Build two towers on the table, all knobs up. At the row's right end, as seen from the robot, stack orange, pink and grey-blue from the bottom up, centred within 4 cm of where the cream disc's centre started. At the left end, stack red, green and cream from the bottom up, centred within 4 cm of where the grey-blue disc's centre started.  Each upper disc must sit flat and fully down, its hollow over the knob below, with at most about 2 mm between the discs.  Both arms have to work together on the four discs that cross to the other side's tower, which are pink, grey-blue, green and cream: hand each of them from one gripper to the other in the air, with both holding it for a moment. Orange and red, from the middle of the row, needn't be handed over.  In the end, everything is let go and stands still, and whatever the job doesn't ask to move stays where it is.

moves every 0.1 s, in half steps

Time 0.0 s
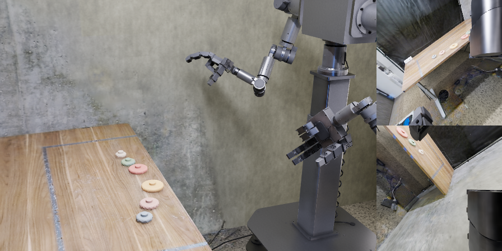C520 R524645836437572471540497408162e621616863 L614671637423536447444504583168e696620649 E500545

R494508492504494501460 L500500500500500500460 B500500502
R488514485509490503460 L499498502500500500460
R484516484511488504460 L499498502500500500460
R485514482509488503460 L500500500500500500460
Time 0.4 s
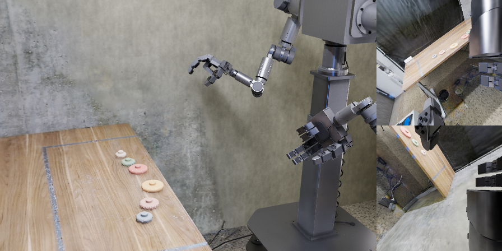C520 R521648833438572470546502411094e619616861 L614671636424536446444504583100e696620649 E500545

R488512485510490501462 L500500500500502500460
R488512485509490503481 L499498502500502500476
R486514485509488503495 L497498501500500500492
R485516482512488502500
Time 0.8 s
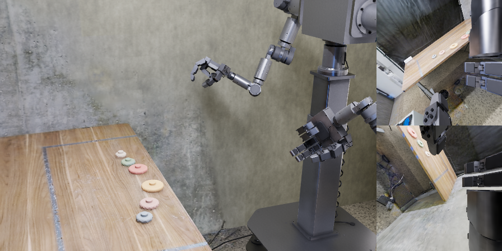C520 R518651830439573469553508416065e617615856 L614671637423536447444504583067e696620649 E500545

R485516482511488504500
R489512484509490503500
R489512484509490503500
R485516482509488503500
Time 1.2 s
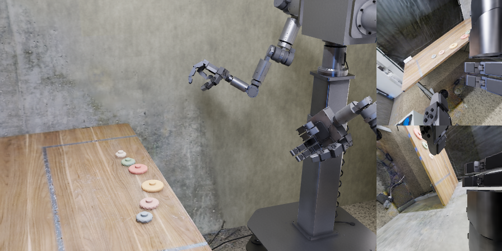C520 R516654826441574468560514421065e616615849 L614671637423536447444504583067e696621649 E500545

R485520482511486504500
R484518484511488504500
R488516485509490503500
R488516485508490503500 L502494501
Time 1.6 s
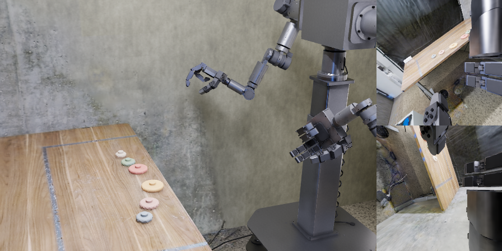C520 R513657822442575467566520428065e613620850 L614672637423536447444504583067e695627648 E500545

R486518485509488503500 L502492501
R485518482511488504500 L501494498
R484518484511488504500 L500494500
R486516485509488503500 L502492501
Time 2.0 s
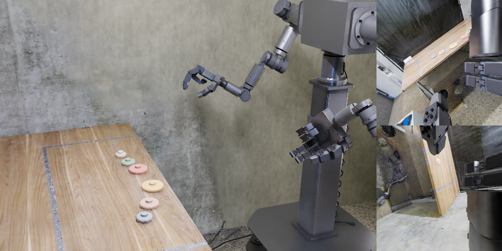C520 R510661819443576467572525435065e610624851 L614672637423536447444504583067e694632647 E500545

R488516485509488503500 L502492501
R486518485509488503500 L502492501
R484520484509488503500 L500492500
R484518484509488503500 L500492500
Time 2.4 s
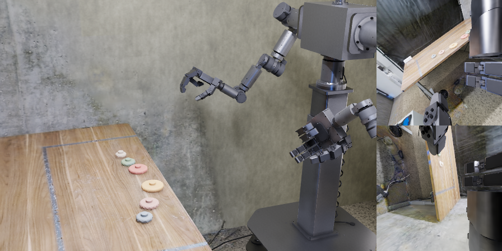C520 R507664815445577466577530444065e607628853 L614672637423536447444504583067e692637647 E500545

R487516487509490503500 L502492501
R488516485509490503500 L503490499
R485518482509488503500 L500490500
R485518482511488504500 L500490500
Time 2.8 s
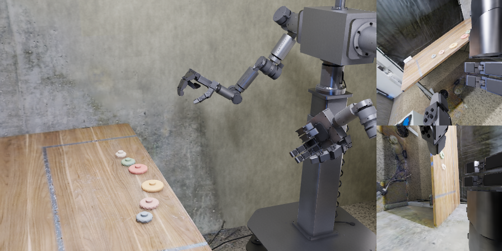C520 R504667812447578466581535452065e604632854 L614672637423536447444504583067e690642645 E500545

R484518484511488504500 L502492501
R487516487509488503500 L503490499
R487516487507490504500 L500490500
R485516487509490505500 L500490500
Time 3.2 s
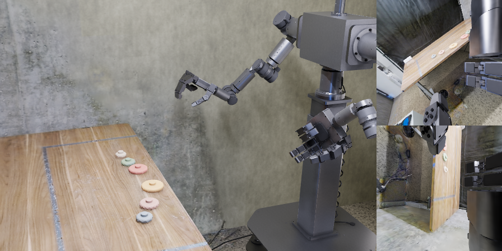C520 R501670809448578467583539461065e600636855 L613672637423536447444504583067e687647644 E500545

R488518485509490503500 L502492501
R489514488508490503500 L503490499
R489512488508492503500 L503488499
R491512491508494503500 L502488501
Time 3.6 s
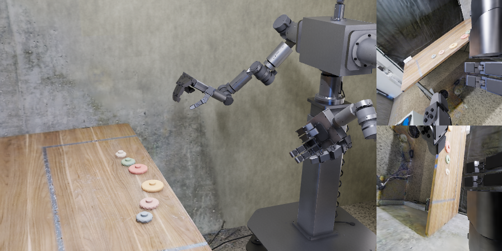C520 R499673806449579467585542469065e597639856 L614672637423536447444504583067e684651643 E500545

R494510494506494502500 L502490501
R494510494503494503500 L500490500
R494508494503494503500 L502492501e494512481
R494510494506496502500 L501494498e501510479
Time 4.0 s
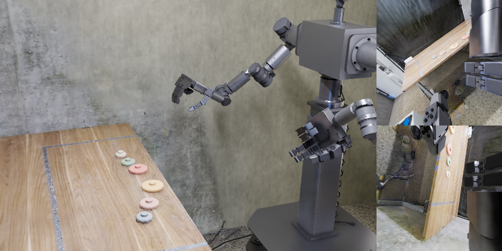C520 R498674805450580467586543474065e595641856 L613672637423536447444504583067e682654641 E500545

R494508494506496502500 L504494499
R496508494504496501500 L500492500
R496506494503496503500 L500494500
R496508494503496503500
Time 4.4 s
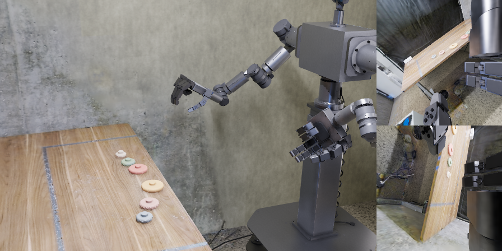C520 R496675803450580467586545477065e594642856 L614671637423536447444504583067e681655640 E500545

R496506494504496501500 L502496501
R497506497 L500494500e508502482
R497506497503498503500 L500494500e505504478
R497506497
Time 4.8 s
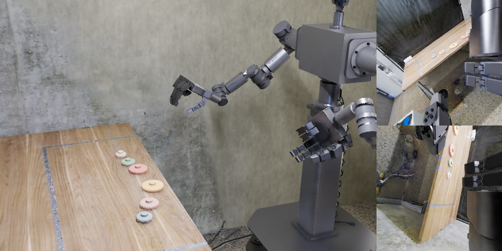C520 R496676803450580468587545479065e593644856 L614671637423536447444504583067e681656637 E500545

R499506497504496501500
R499504497
R496504499
R497506497502498501500 Le509500486
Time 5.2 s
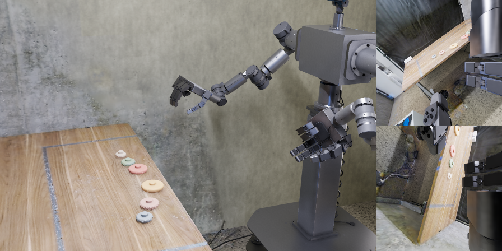C520 R495677802450581468587546481065e592644856 L614671637423536447444504583067e680657637 E500545

R499506496 Le511500487
R499506497503496503500
R497506497503496503500
R499504497504498501500
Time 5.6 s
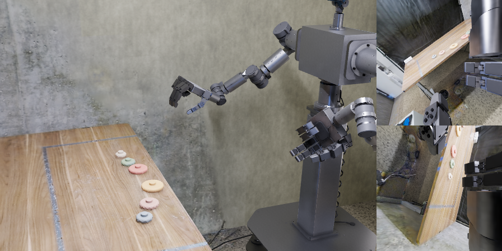C520 R495677801451581469587546483065e592644857 L614671637423536447444504583067e681657635 E500545

hold
hold
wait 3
B505500500
B510500500
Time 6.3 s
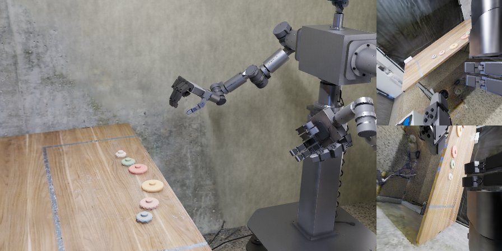C520 R495677801451582469587546484065e591644857 L613670637423536447444504583067e681657635 E500545

B515500500
B518500500
B520500500
B520500500
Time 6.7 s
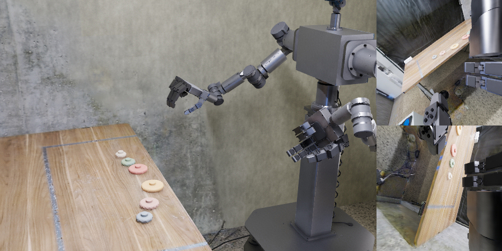C520 R492678800451582469587546484065e588644856 L610670635423536447444504583067e678657634 E500545

B521500500
B521501500
B521501500
B520501500
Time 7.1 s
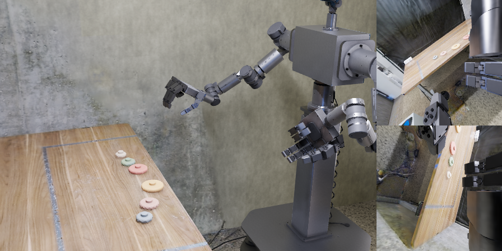C520 R487678799451582469587546484065e584644854 L605670634423536447444504583067e673657632 E500545

B520501500
B520501500
B520501500
B521501500
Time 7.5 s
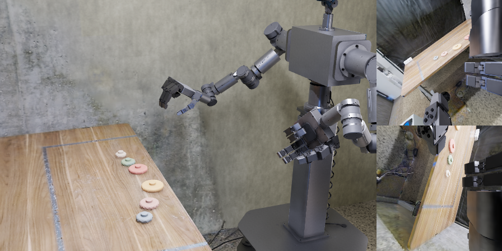C520 R481678797451582469587546484065e578644852 L600670632423536447444504583067e668657630 E500545

B521501500
B521501500
B521501501
B520501500
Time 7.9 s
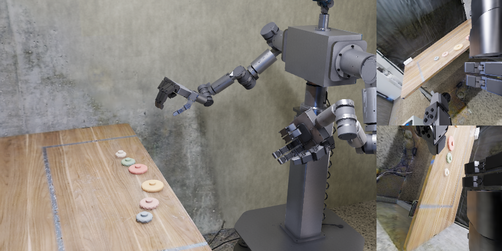C520 R477678795451582469587546484065e574644851 L596670631423536447444504583067e663657629 E500545

B520501500
B520501500
B520501500
B521501500
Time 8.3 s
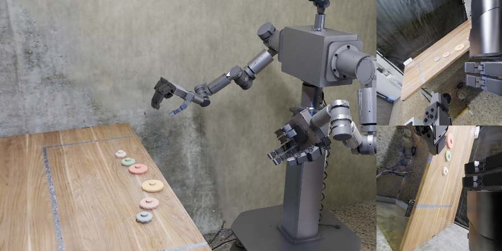C520 R472678794451582469587546484065e569644849 L590670629423536447444504583067e658657627 E500545

B521501500
B521501500
B520501500
B520501500
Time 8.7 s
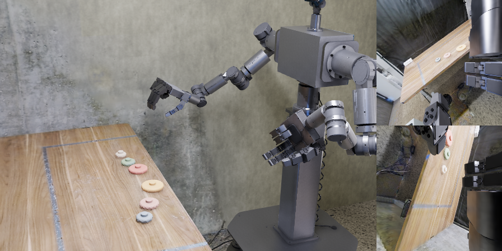C520 R467678792451582469587546484065e564644847 L585670627423536447444504583067e653657626 E500545

B520502500
B520502500
B521502500
B521501500
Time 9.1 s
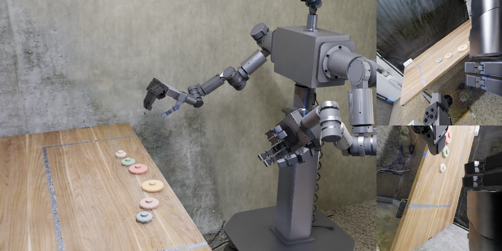C520 R462678790451582469587546484065e559644846 L581670625423536447444504583067e649657624 E500545

B521501500
B521501500
B520501500
B520501500
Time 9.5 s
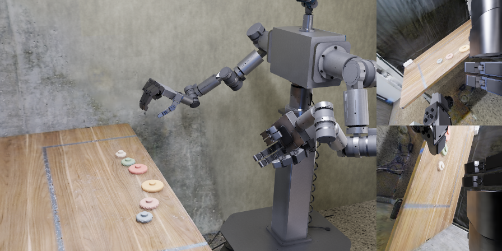C520 R458678789451582469587546484065e555644844 L576670624423536447444504583067e644657622 E500545

B520501500
B520501500
B521501500
B521501500
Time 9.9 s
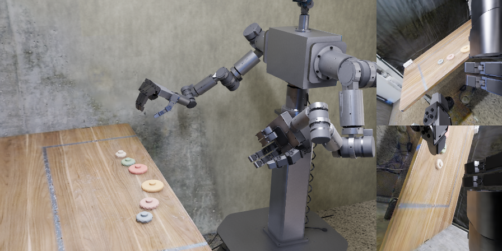C520 R452678787451582469587546484065e549644842 L571670622423536447444504583067e639657621 E500545

B521501500
B521501500
B520501500
B520501500
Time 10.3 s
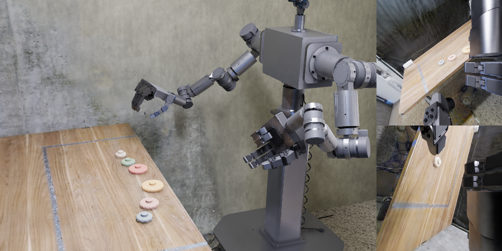C520 R448678786451582469587546484065e545644841 L567670621423536447444504583067e635657619 E500545

B520501500
B520502501
B520502500
B521502500
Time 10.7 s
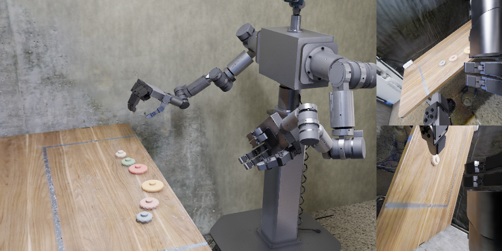C520 R444678784451582469587546484065e540644839 L562670619423536447444504583067e630657617 E500545

B521501500
B521501500
B521501500
B520501500
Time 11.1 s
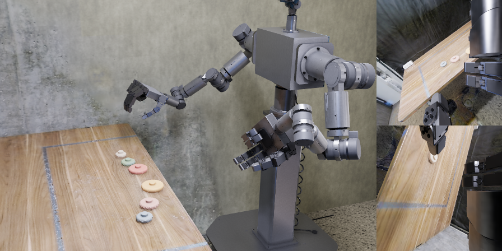C520 R438678782451582469587546484065e535644837 L557670617423536447444504583067e625657616 E500545

B520501500
B520501500
B520501500
B521501500
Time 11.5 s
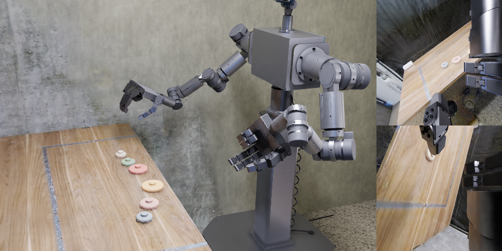C520 R433678780451582469587546484065e530644836 L552670616423536447444504583067e620657614 E500545

B521501500
B521501500
B520501500
B520501500
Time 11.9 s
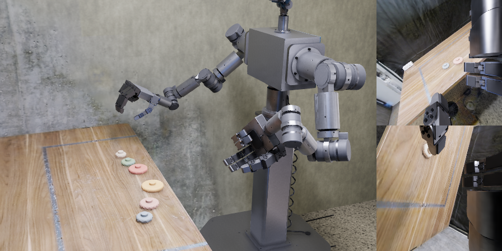C520 R428678779451582469587546484065e525644834 L547670614423536447444504583067e615657612 E500545

B520501500
B520501500
B521502500
B521502500
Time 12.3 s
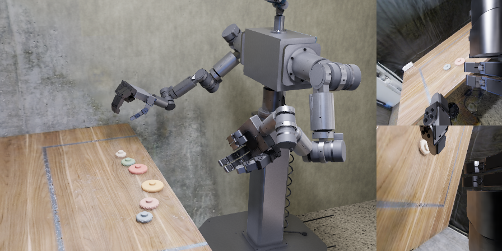C520 R424678777451582469587546484065e521644832 L542670612423536447444504583067e610657611 E500545

B521502500
B521501500
B520501500
B520501500
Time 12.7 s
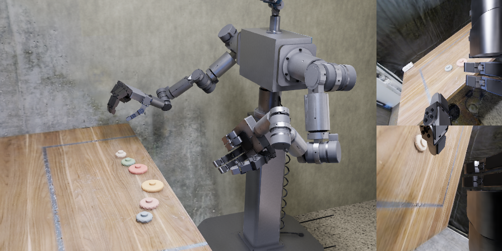C520 R419678775451582469587546484065e516644831 L538670611423536447444504583067e605657609 E500545

B520501500
B520501500
B521501500
B521501500
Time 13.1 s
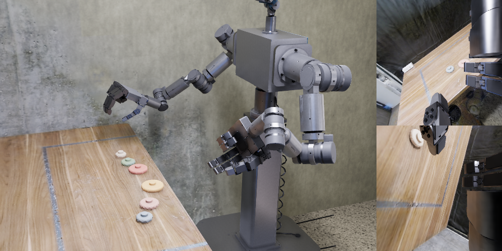C520 R415678774451582469587546484065e512644829 L533670609423536447444504583067e601657608 E500545

B521501500
B521501500
B520501500
B520501501
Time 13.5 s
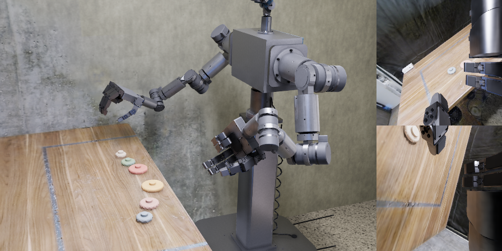C520 R409678772451582469587546484065e506644827 L528670607423536447444504583067e596657606 E500545

B520501500
B520501500
B520502500
B521502500
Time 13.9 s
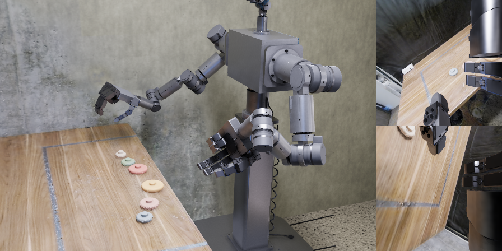C520 R405678770451582469587546484065e501644826 L523670606423536447444504583067e591657604 E500545

B521502500
B521501500
B521501500
B520501500
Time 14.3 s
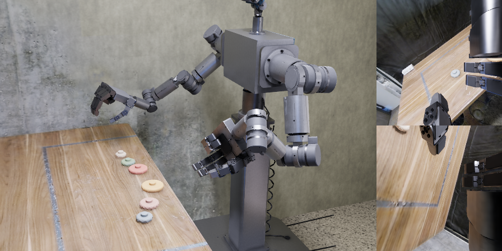C520 R400678769451582469587546484065e497644824 L518670604423536447444504583067e586657602 E500545

B520501500
B520501500
B520501500
B520501500
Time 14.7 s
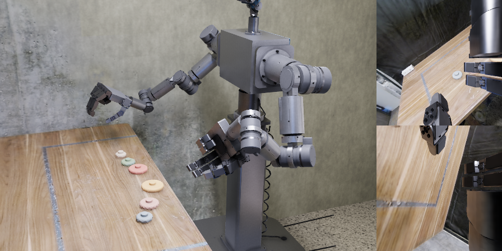C520 R395678767451582469587546484065e492644822 L514670602423536447444504583067e581657601 E500545

B521501500
B521501500
B521501500
B521501500
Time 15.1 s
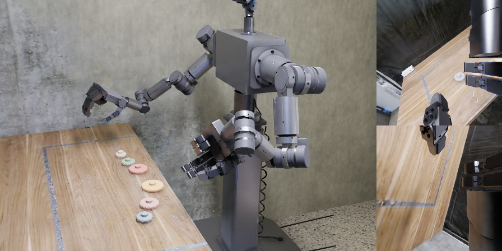C520 R390678765451582469587546484065e487644821 L509670601423536447444504583067e577657599 E500545

B520501500
B520501500
B520501500
B520502500
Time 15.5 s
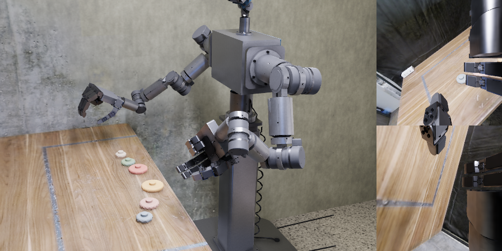C520 R385678764451582469587546484065e482644819 L504670599423536447444504583067e572657598 E500545

B521502500
B521502500
B521501500
B521501500
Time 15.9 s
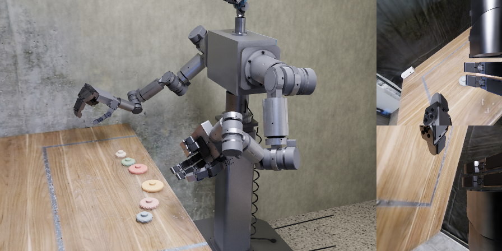C520 R381678762451582469587546484065e477644817 L499670597423536447444504583067e567657596 E500545

B520501500
B520501500
B520501500
B520501500
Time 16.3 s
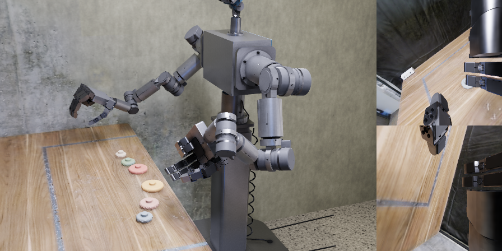C520 R376678760451582469587546484065e473644816 L495670596423536447444504583067e562657594 E500545

B521501500
B521501500
B521501500
B520501500
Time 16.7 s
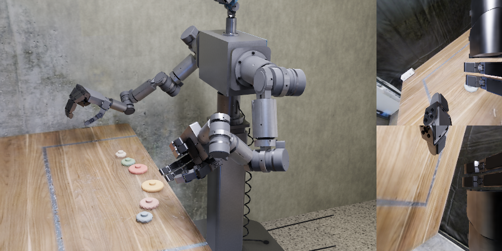C520 R371678759451582469587546484065e468644814 L490670594423536447444504583067e557657593 E500545

B520501500
B520501500
B520501500
B521501500
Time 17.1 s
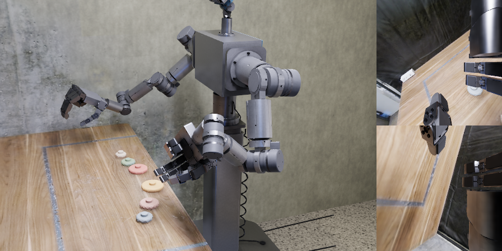C520 R366678757451582469587546484065e463644813 L485670593423536447444504583067e553657591 E500545

B521501500
B521502500
B521502500
B520502500
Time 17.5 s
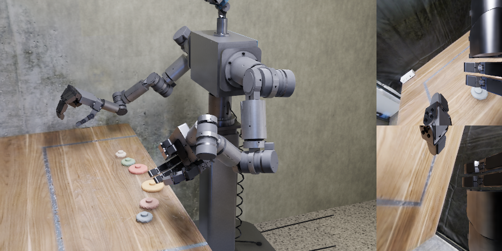C520 R361678755451582469587546484065e458644811 L480670591423536447444504583067e548657589 E500545

B520501500
B520501500
B520501500
B516501500
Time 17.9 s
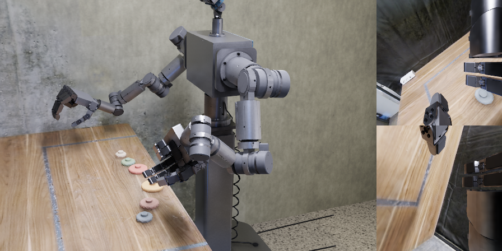C520 R357678754451582469587546484065e454644809 L475670589423536447444504583067e543657588 E500545

B511501500
B506501500
hold
hold
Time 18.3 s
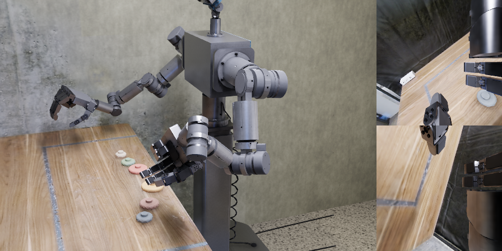C520 R355678753451582469587546484065e452644809 L474670589423536447444504583067e542657587 E500547

hold
E500576
E500576
E500533
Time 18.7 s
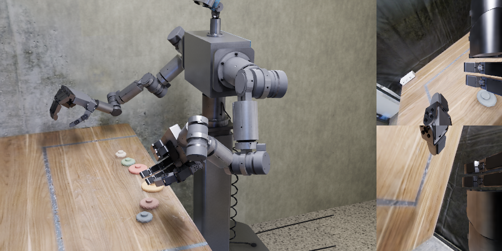C520 R355678753451582469587546484065e452644809 L474670589423536447444504583067e542657587 E500559

hold
hold
hold
R499504502e499502502
R501514503499504497500e502504507
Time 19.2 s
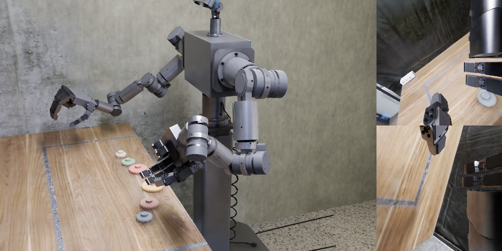C520 R355678753451582469587546483065e452644809 L474670589423536447444504583067e542657587 E500560

R507530504500506494500e504506512
R515544505499508489500e506506519
R518550508500510487500e508508526
R525556506499510485500e513510523
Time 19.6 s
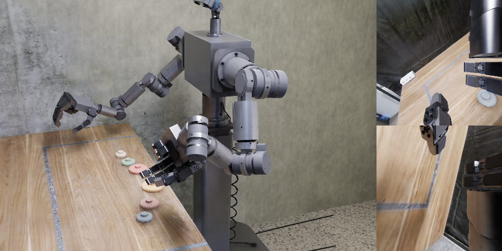C520 R358687755455585473589539477065e453645814 L474670589423536447444504583067e542657587 E500560

R531556508499514485500e515512530
R543562504502512482500e516510539
R547554503502510482500e518508542
R551546500502510482500e518508542
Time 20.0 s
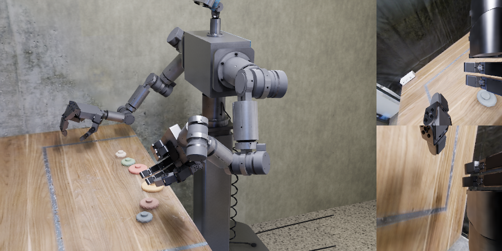C520 R367698755464591478591529470065e457647822 L474670589423536447444504583067e542657587 E500560

R556538498503508480500e520506542
R561528495503506480500e521504545
R561514495503504484500e521502543
R560504491504502487500e522500541
